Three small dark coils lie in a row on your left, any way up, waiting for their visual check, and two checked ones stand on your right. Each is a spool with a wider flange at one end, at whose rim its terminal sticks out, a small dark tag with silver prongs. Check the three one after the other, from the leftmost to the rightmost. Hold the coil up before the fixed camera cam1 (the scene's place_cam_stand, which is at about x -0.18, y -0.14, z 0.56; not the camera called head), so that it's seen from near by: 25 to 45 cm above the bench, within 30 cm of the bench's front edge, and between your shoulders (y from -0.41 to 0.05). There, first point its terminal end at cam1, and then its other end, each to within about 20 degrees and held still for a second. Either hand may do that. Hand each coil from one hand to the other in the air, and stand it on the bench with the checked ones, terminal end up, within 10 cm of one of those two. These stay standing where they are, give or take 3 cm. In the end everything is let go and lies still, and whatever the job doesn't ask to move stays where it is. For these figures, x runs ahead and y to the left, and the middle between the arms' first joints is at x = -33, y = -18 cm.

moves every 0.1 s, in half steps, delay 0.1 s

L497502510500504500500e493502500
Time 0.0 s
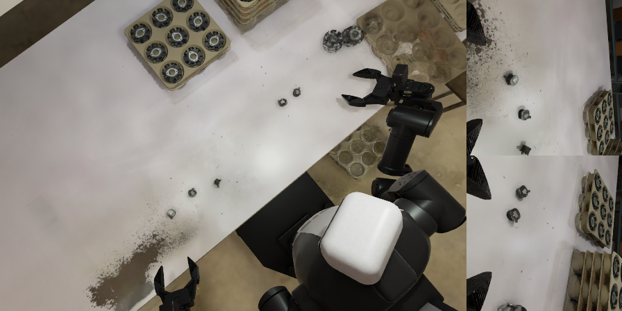C583 R604749350430559540550502587092e638740250 L446747189474558577595500532093e543728128

L492506537503512500500e472504501
L487512573507524500500e443508502
L485520604507536500500e416508505
L487530620504544501500e393504509
L494536628500550500500e378494513
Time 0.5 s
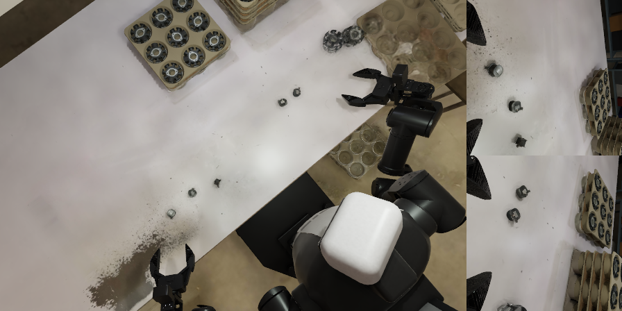C583 R604749350430559540550502587092e638740250 L444751205490556583599500513093e531729128

L500546620494552501500e370482517
L498556599488550503500e368470519
L494566568480546503500e374458521
L484568535474540505500e383448519
L473564502472532507500e398440516
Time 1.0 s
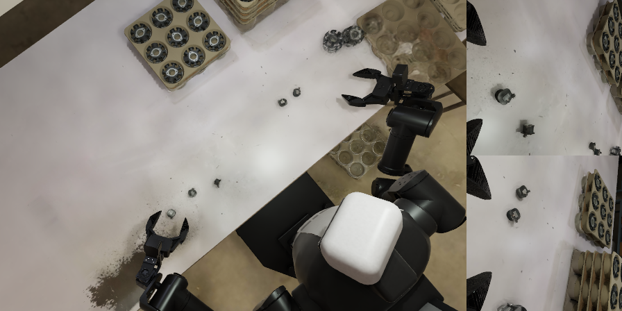C583 R604749350430559540550502587092e638740250 L442764229523563574595501470093e500723132

L462556477471526508500e416440512
L457548460474518508500e434446511
L460532460480512507500e454456508
L474518471486506505500e473472502
L488506489494502501500e489488502
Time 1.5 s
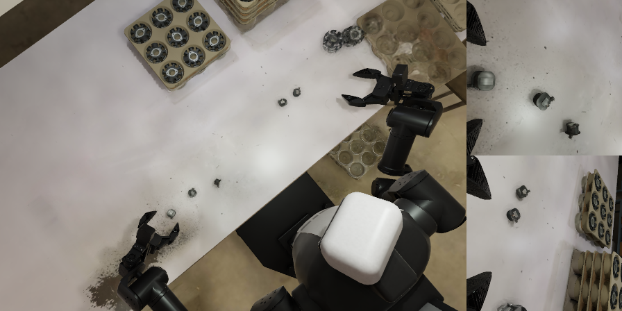C583 R604749350430559540550502587092e638740250 L434776223530579554588498453093e483710135

hold
hold
hold
hold
L504508505499492502472
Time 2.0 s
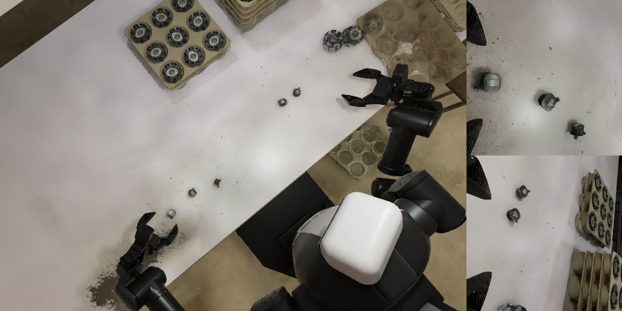C583 R604749350430559540550502587092e638740250 L433776222530579553588498453093e482709135

L506520509496484502472
L511526508496484502476
L508524509498486503490
L506516505499492502500
L506514505
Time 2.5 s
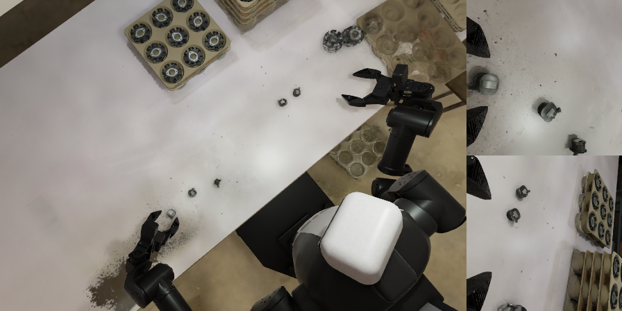C583 R604749350430559540550502587092e638740250 L434781224522581554593499463065e484711134

L502516507
L504518508
L502510504500500500460
L499504502500500500460
L499502502500500500460
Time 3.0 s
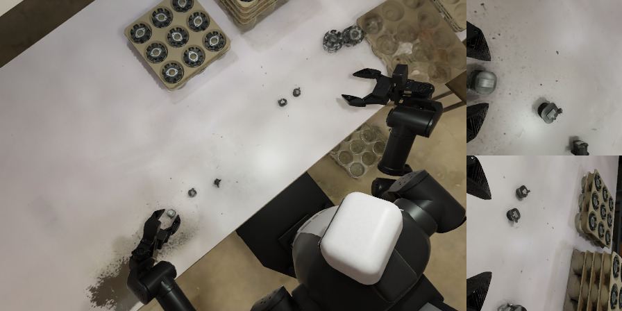C583 R604749350430559540550502587092e638740250 L435784225522581554593499464047e485713135

L500500500500500500462
L500502500500500500470
L500502500500500500470
L500502500500500500470
L500494500
L500484500
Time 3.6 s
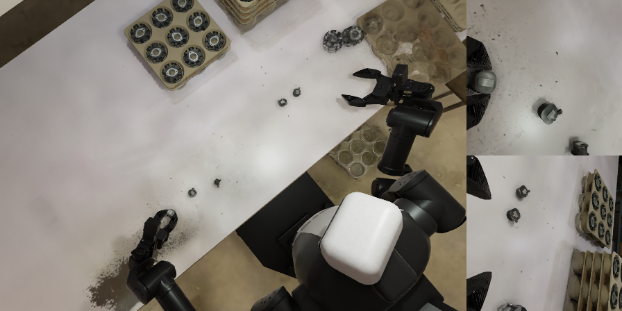C583 R604749350430559540550502587092e638740250 L434784225522581554593499464031e485713135

L500474500
L497468500
L498468499
L498468499
L497480500
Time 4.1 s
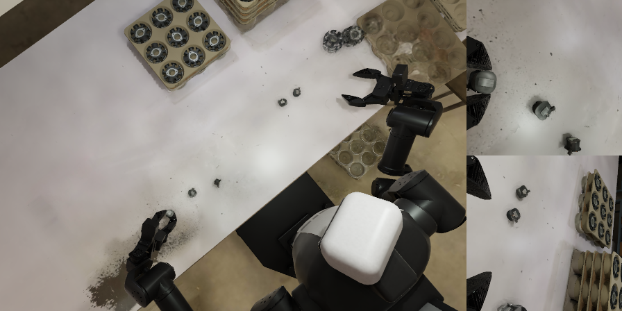C583 R604749350430559540550502587092e638740250 L435778225522581554593498464031e484711133

L497492500
hold
hold
L506498505501498498490e500502500
L525498514504498491490e504506501
L552496527510500480490e509514504
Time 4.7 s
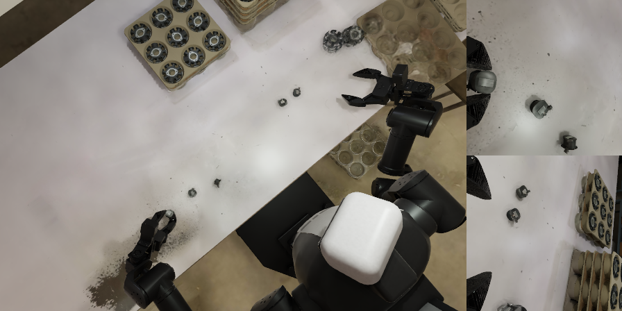C583 R604749350430559540550502587092e638740250 L436776226523581555593497464031e484711133

L578494539516502469490e514522508
L599486552520502460490e519528512
L616474559524502451490e524534515
L626458565528504446490e530538517
L633438565532506441490e533540520
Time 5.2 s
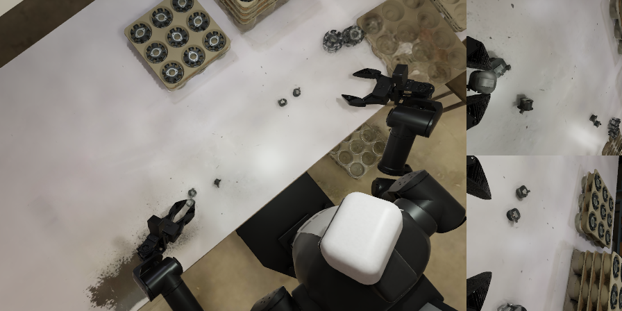C583 R604749350430559540550502587092e638740250 L460771238549557566587472460031e489717136

L636414565535508436490e536542522
L630394560538508433490e538542526
L620376550540510430490e540542530
L605360537543514430490e542542534
L586350522546516429490e544540538
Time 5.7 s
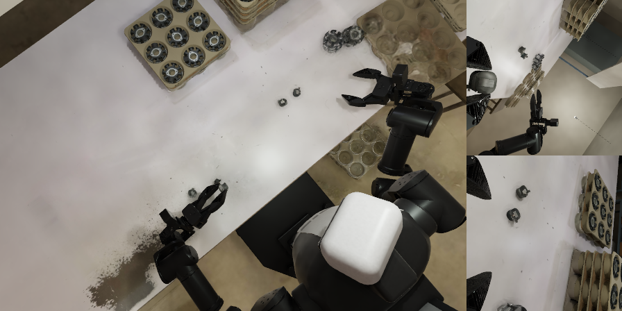C583 R604749350430559540550502587092e638740250 L493744253571494570556443439031e498727142

L564346505545518431490e544536538
L543350490545518434490e544532538
L522356477547518438490e544530538
L504370465546518439490e542526537
L490388457544516445490e541522536
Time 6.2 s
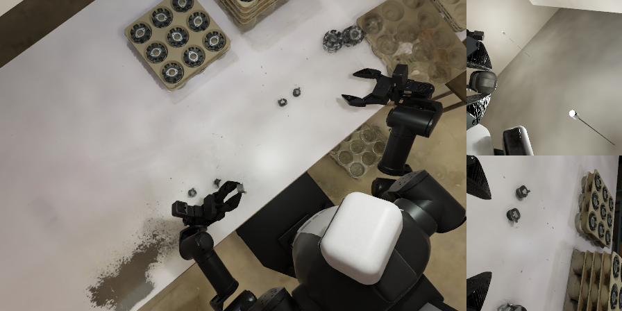C583 R604749350430559540550502587092e638740250 L505704250555428542509455411031e509736151

L482408454540516450490e538518533
L475426454538514456490e533514530
L474444458532512464490e528512526
L476460465524510471490e523508522
L482474474518508479490e518506516
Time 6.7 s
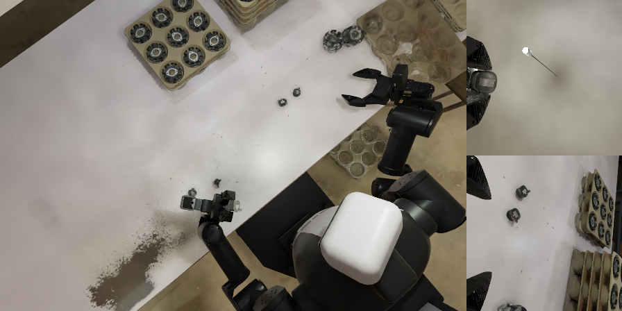C583 R604749350430559540550502587092e638740250 L499684239522403508485488402031e517740159

L489486484511504488490e509504512
L496494495505502496490e504502505
hold
hold
hold
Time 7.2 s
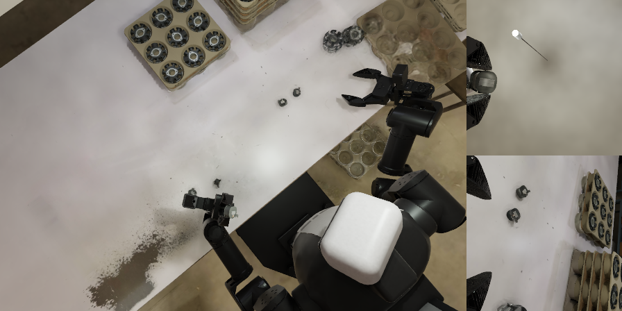C583 R604749350430559540550502587092e639739251 L497681236515401501482497402031e520741161

hold
R485484504506494499500e501498508
R442442511520476500500e506496529
R385382513542452501500e510488557
R341334498560434500500e514480581
R317308457573420500500e518470596
R312302404580410500500e519458604
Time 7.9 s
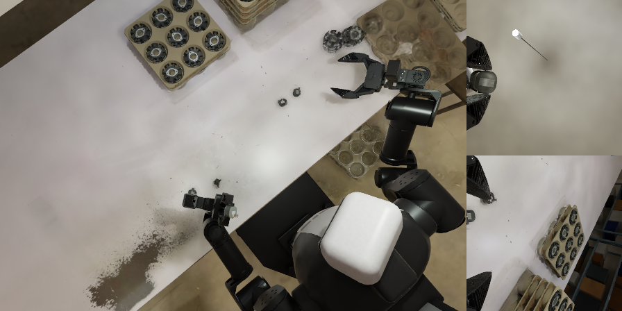C583 R578723349416547527514470594092e641736262 L497681236515401501482497402031e520741161

R329322354580406500500e521446606
R364354315576406499500e523438602
R406396296567410501500e523432590
R448434303554420501500e522434574
R480464330541432498500e521440558
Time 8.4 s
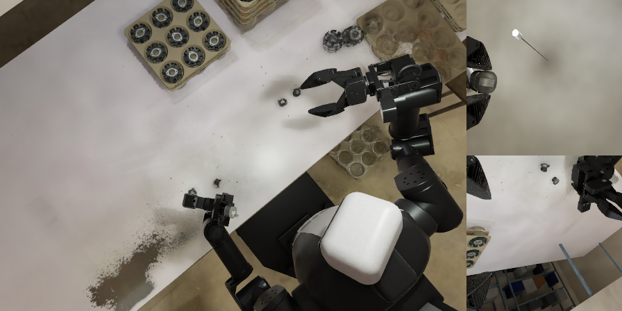C583 R544685307411542480454420539092e647722286 L497681236515401501482497402031e520741161

R499482372528448499500e515450544
R504494425516470499500e509470524
R502500471506490499500e504488508
R500500493
hold
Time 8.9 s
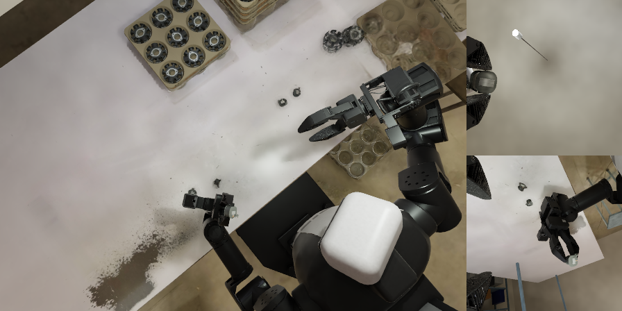C583 R543682284421547461446416508092e650714294 L497681236515401501482497402031e520741161

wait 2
L507500508497498500490e501500498
L528500533490496503490e507500498
L555500564481494506490e511502496
L577500588474492508490e516502495
L593502600470490507490e520502493
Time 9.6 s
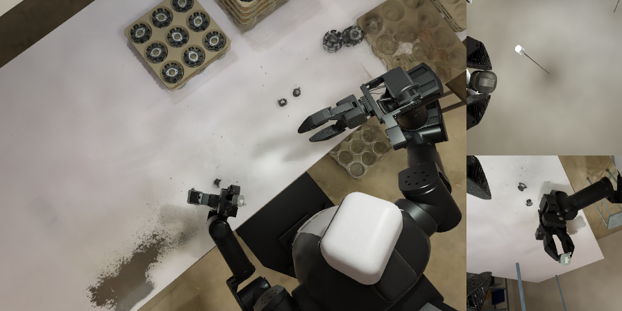C583 R543682284421547461446416508092e650714294 L504681246518402512487486402031e521741160

L597502603468488503490e524502491
L599502602466486502490e526502489
L593502593467486500490e526502489
L581500576470488497490e526500489
L567500561472490494490e524500488
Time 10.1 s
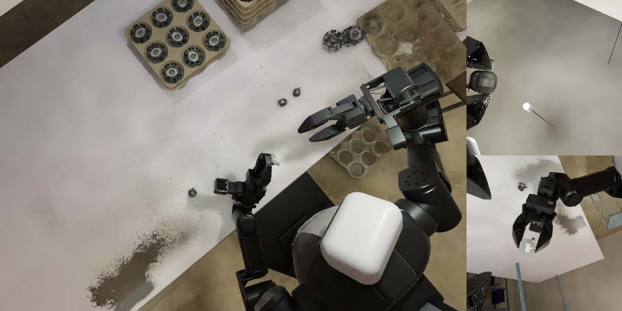C583 R543682284421547461446416508092e650714294 L527682273517412544501456410031e527741159

L551500546476490492490e521500488
L537500530482492491490e516500492
L522498514489496494490e509500494
L509498504e504500498
hold
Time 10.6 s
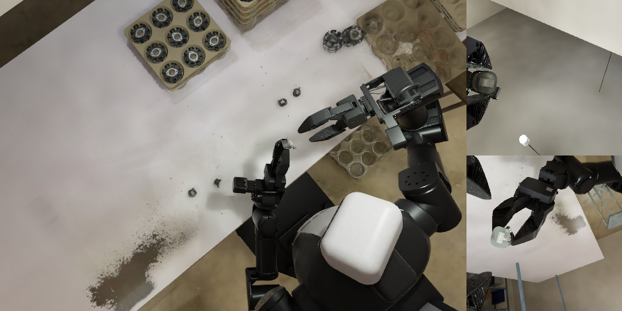C583 R543682284421547461446416508092e650714294 L536683282510420559504441419031e531741157

hold
hold
hold
R494502498500500500460
R488504496500500500460
R486506495500500500465
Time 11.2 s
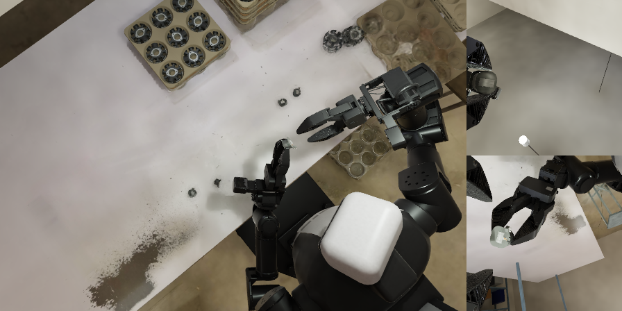C583 R543682284421547461446416509078e650713294 L536683283509420559504441420031e531741157

R488504496500500500483e507488508
R490504497500498500495e510486507
R492506497
R492504497
R492504497
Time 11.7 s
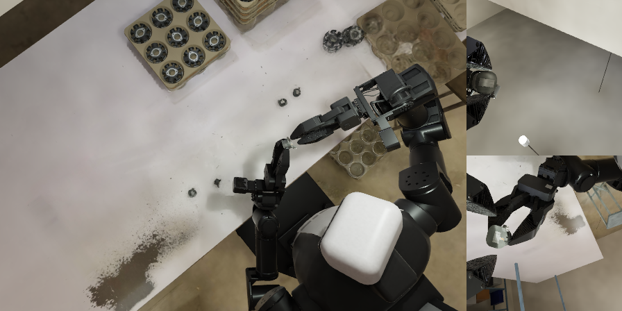C583 R540683283421547461446416509053e651712295 L536683283509420559504441420031e531741157

R492504497
R492502497
R492502497
R491502496
R492504494
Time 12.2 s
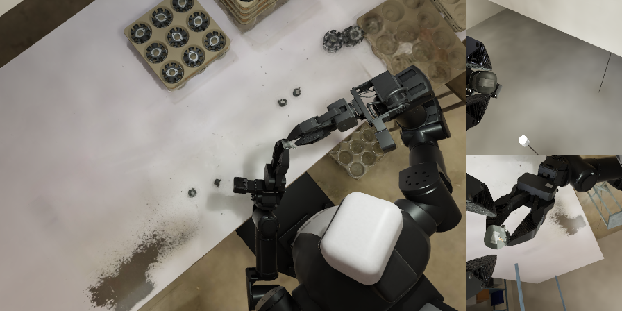C583 R538684282421547461446417508053e650712296 L536683283509420559504441420031e531741157

R492504494
R492504497
R492502497
R494500498
R497500498502500501460
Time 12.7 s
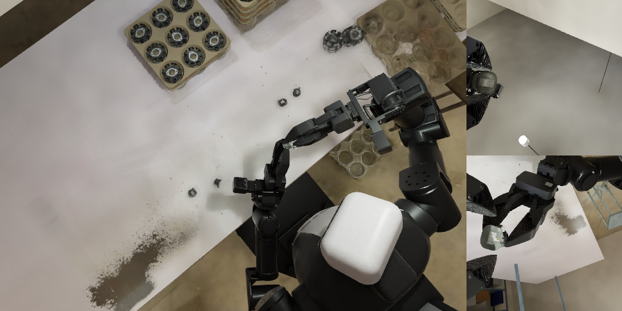C583 R537685281421548461445417508053e650712296 L536683283509420559504441420031e531741157

R498498499502500501460
R498498499500500500460
R498502499500500500466
R500502497500500500466
R501502498500500500466
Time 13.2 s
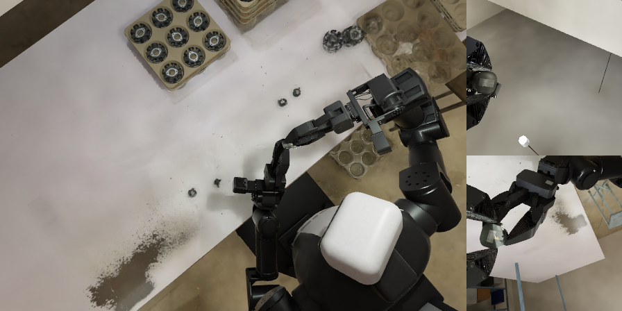C583 R536685281421547461446416508034e649712296 L536683283509420560504441420031e531741157

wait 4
L500500500500500500534
L500500500500500500534
L500500500500500500530
R498496503 L500500500500500500514
R499496502
R499496502
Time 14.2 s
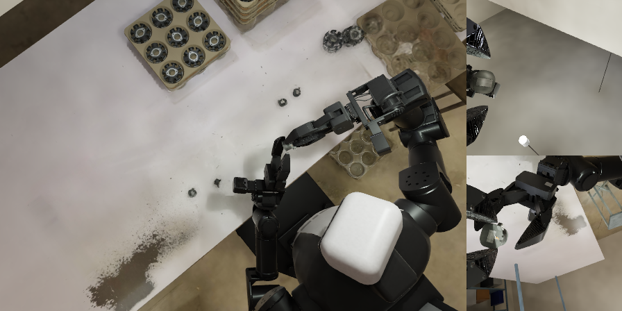C583 R537686281421548461446416508034e650712295 L536683283509420559504441420064e531741157

hold
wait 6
R516490509e504498501
R548470526e515494496
R557468530e518494496
R530484520e512496497
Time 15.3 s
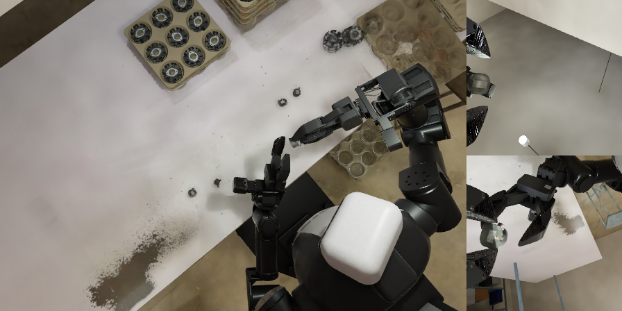C583 R542681283421547460446416508034e651712295 L536683283509420559504441420064e531741157

R508500506
R502504501
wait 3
R501506498495498496490e500500500
R502512491483494492490e497500500
R503520482465488486490e496504499
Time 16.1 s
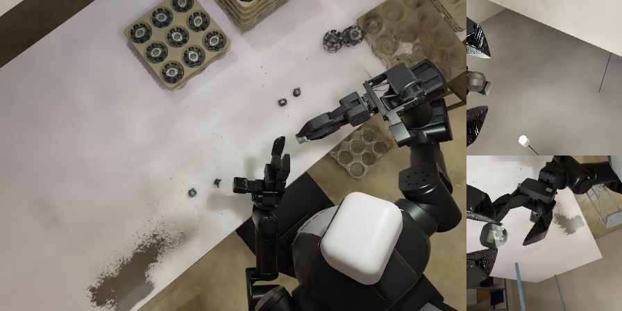C583 R545681284422547459445417510034e652712295 L536683283509420559504441420064e531741157

R506526475450484480490e493506500
R510530470438480473490e491508498
R515528466428474469490e488510496
R520522467420470467490e486512495
R522512474415468466490e486514495
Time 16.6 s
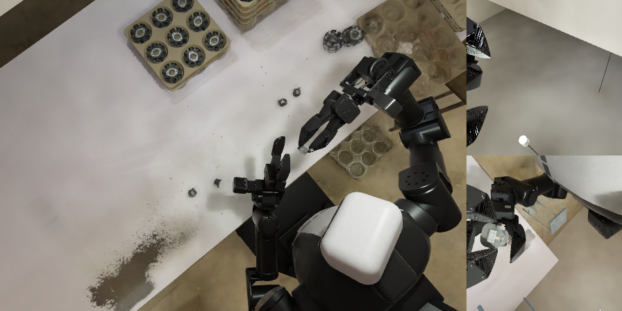C583 R549686276442530424424445536034e650713294 L536683283509420559504441420064e531741157

R523506482415468466490e486514495
R523500492417468467490e488512493
R524496505422468471490e489512494
R521494516426470475490e489512494
R516494522436474479490e489510494
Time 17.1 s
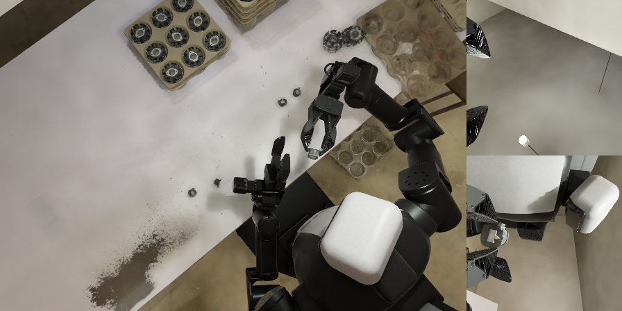C583 R556684274470476408405498531034e647716293 L536683283509420559504441420064e531741157

R512496524448480483490e491508496
R508498523461486488490e494506498
R504500515478492493490e496504499
R501502506491496498490e496502499
hold
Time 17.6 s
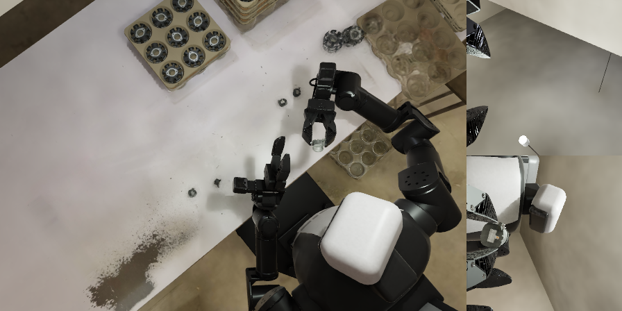C583 R559683279477447418403518515034e646718292 L536683283509420559504441420064e531741157

hold
hold
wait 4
L499510504496498502500e500500497
L494538515486492512500e498498486
L484580525470484523500e498494469
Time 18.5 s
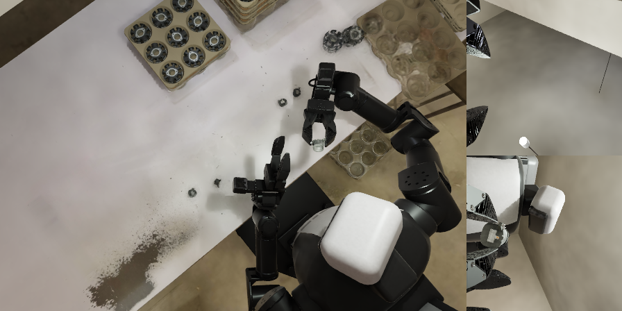C583 R559683279478446419403517515034e646718292 L536684283510422561507439421064e531741155

L464624531456474532500e499488454
L444662525444468541500e499484442
L417692510436462549500e498478433
L388710486430456553500e497474428
L360712453428454556500e495468426
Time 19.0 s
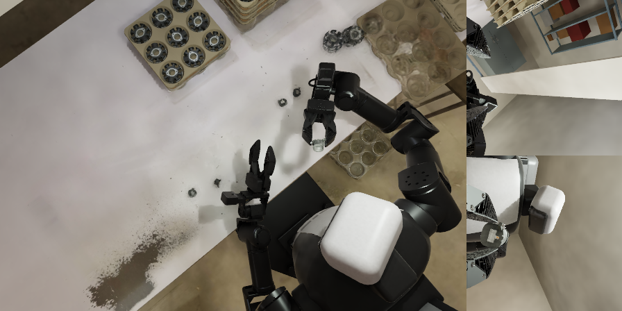C583 R559683279478446419403517515034e646718292 L522723289510463592550422463064e530737143

L341704418428452559500e495464426
L326676389432452561500e493460430
L324642368436456559500e492458434
L332600361444460558500e492458441
L353562367452466554500e492462451
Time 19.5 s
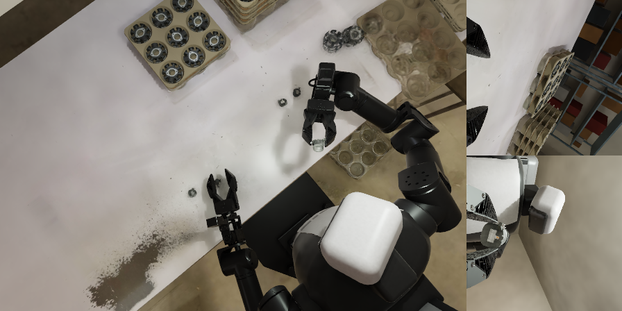C583 R559683279478446419403517515034e646718292 L479768264471520594586461534064e528728127

L381534385464474545500e493466460
L413514412475482534500e493474470
L448506446483488520500e496484482
L480502477492496507500e499492492
L498500496
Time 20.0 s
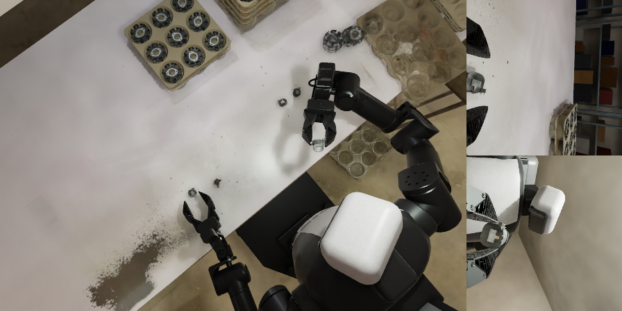C583 R559683279478446419403517515034e646718292 L456774242447529580583500555064e527722119

L501502498
L501504498
L501504498
L501502498
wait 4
R498504496501500498490e502498501
R493514492508502496490e500496503
R484530488516502492490e501494506
R479546484523504490490e501490508
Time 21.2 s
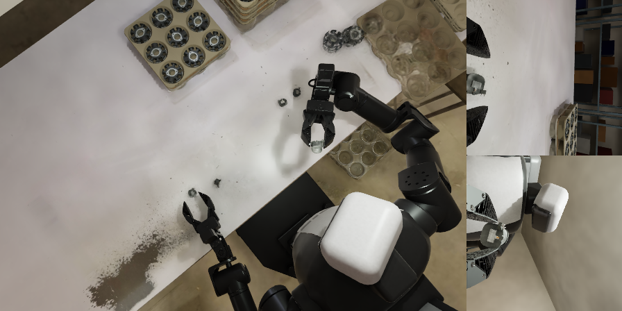C583 R558685278477450417403519516034e646717293 L456774242447529580583500555064e527722119

R475562484528506486490e504488511
R475576484535506484490e506484512
R475590486540506483490e505482514
R478602493546506482490e505480516
R484612501550506480490e505478516
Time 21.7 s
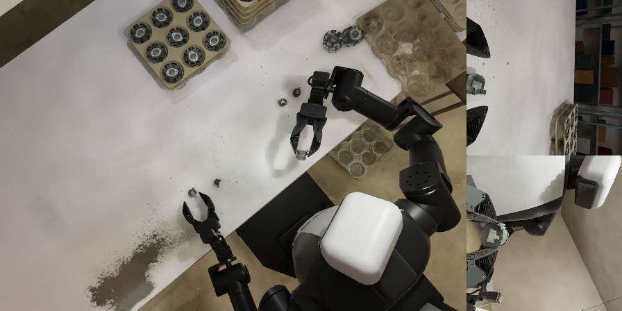C583 R551705274467481407407524528034e647714296 L456774242447529580583500555064e527722119

R490618513554504481490e508478516
R499624524557502480490e505476516
R506626539559502482490e508474516
R518624553562500481490e511474516
R525618566563498483490e512474514
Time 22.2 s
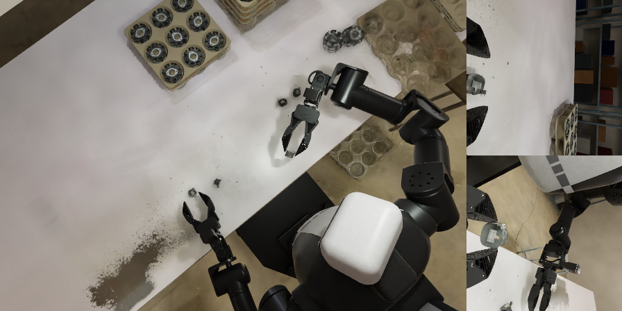C583 R551738281466535413412521543034e648708300 L456774242447529580583500555064e527722119

R532608577562496484490e512472514
R539598587560494483490e510472513
R546586595560492483490e512474511
R548572599556492485490e513474510
R550558600554490485490e511476508
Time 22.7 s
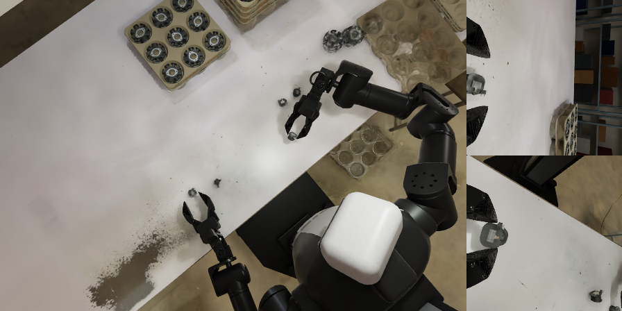C583 R560765303479581446412508547034e650702303 L456774242447529580583500555064e527722119

R550546600551488486490e511476508
R545534594545488486490e510478507
R545524586542490487490e509480504
R541516578536490489490e510482503
R533508565530490490490e508484503
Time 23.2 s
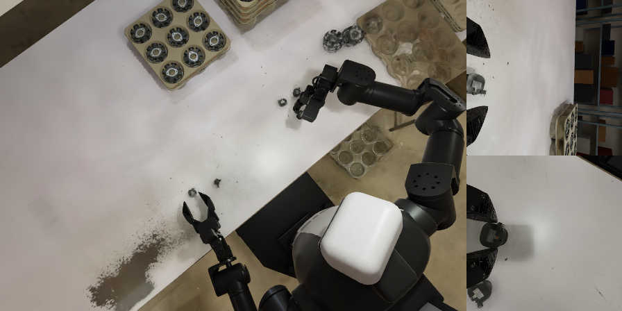C583 R572775328494598483408501539034e653697304 L456774242447529580583500555064e527722119

R528504556524494491490e506488502
R521502538518494493490e506492502
R510500523510496497490e504494501
R504500511e503496500
R502498507
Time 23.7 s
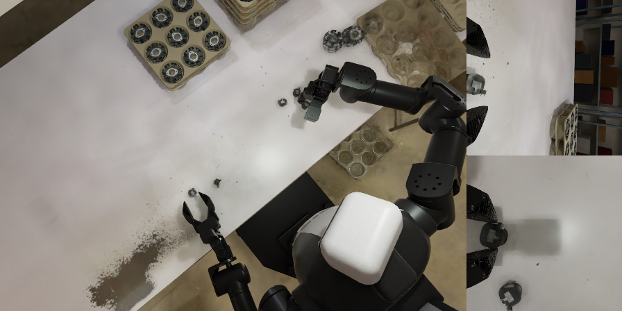C583 R577776338500600499406500534034e654695305 L456774242447529580583500555064e527722119

R504498505
R502498504
hold
hold
hold
hold
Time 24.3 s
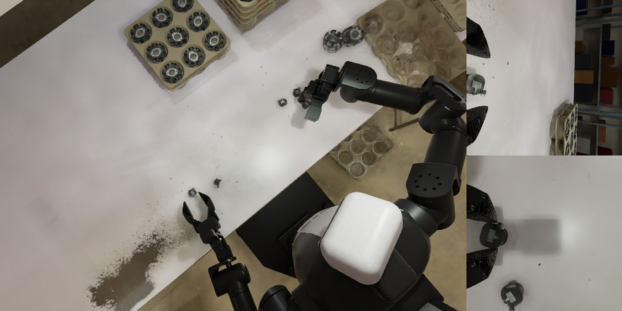C583 R578776339500600499406500534034e654694305 L456774242447529580583500555064e527722119

hold
R500506500 L499510504
R500514500 L498520509500504500500
R501520498 L499524512
R501522496 L496524512502504501500
R502522494 L498522513
R502520494 L494524511
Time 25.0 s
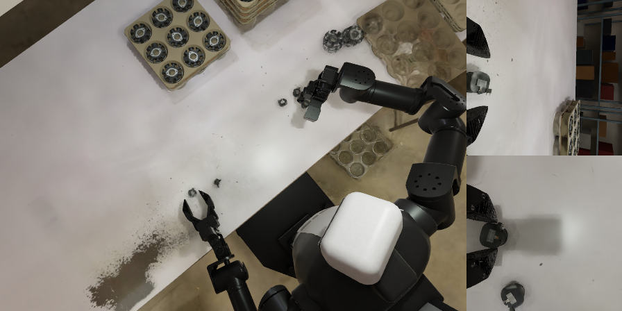C583 R578779340500600500406500534034e654695305 L455779244450529581585500553064e526724122

R502514494 L498514509
R501514496 L498510506
R500518497 L498512506
R501520496 L498512506
R500518493 L500510507
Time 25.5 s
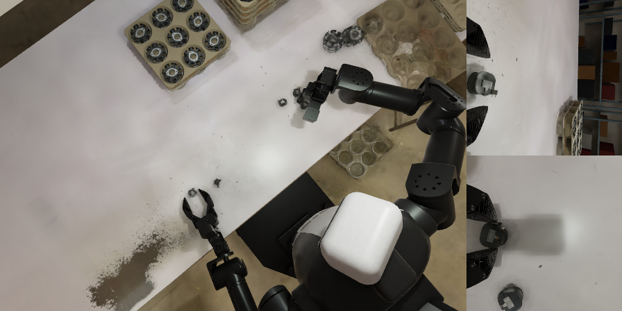C583 R578782340500600500406500534034e653696305 L454783245450529581585500553064e525726124

R502512494500500500518 L499504504500500500493
R501506496498500499518 L500500503500500500493
R501504496498500499516 L500498503500500500486
R500504497500500500507 L500498503500500500486
R499502494 L499500502500500500486
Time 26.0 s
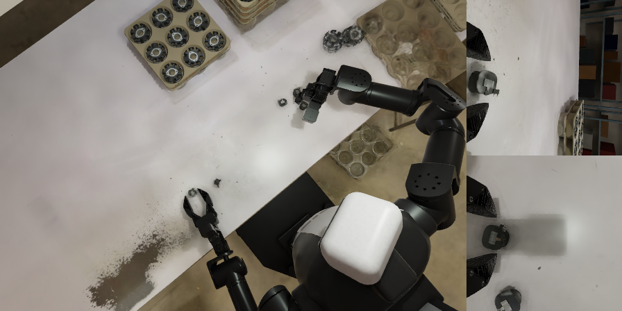C583 R578783339500600500406500534050e653697304 L454783246450529581585500552054e525727125

R501502496 L499500502500500500486
L500500500500500500486
L500500500500500500486
L500500500500500500486
L500500500500500500486
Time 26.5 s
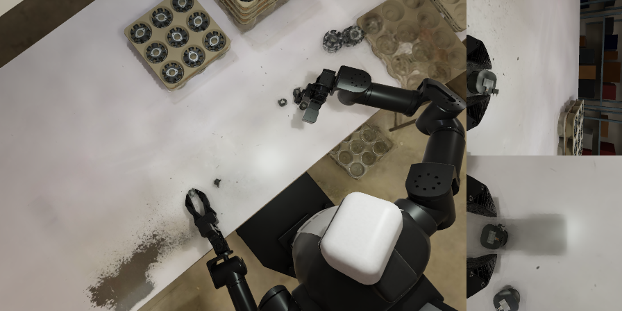C583 R578784339500600500406500534051e653697304 L454783246450529581585500552033e525727125

L500500500500500500486
L500500500500500500493
L500500500500500500493
R500488500 L500492500500500500493
R500476500 L500484500
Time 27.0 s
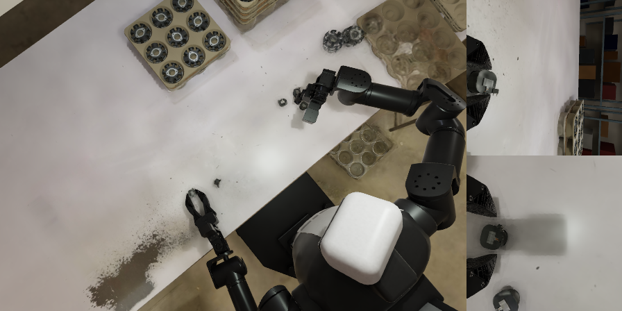C583 R578784339500600500406500534051e653697304 L454783246450529581585500552032e525727125

R498468503 L500474500
R496466505 L498470499
R496478505 L498480499
R496476505 L498480499
R498470503 L498476499
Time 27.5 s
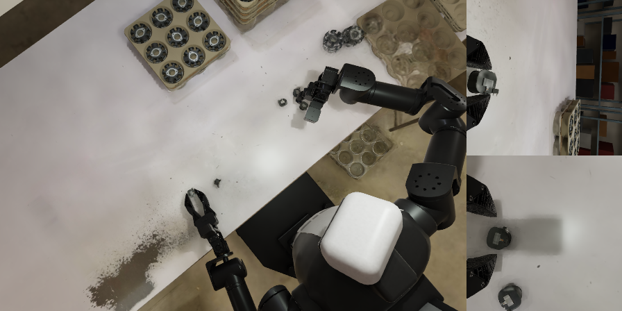C583 R578778338500600499406500534051e654695305 L454778246450529581585500552032e525725123

R495476506 L497478500
R496490505 L498490499
R498496503
R498496503
R499496502
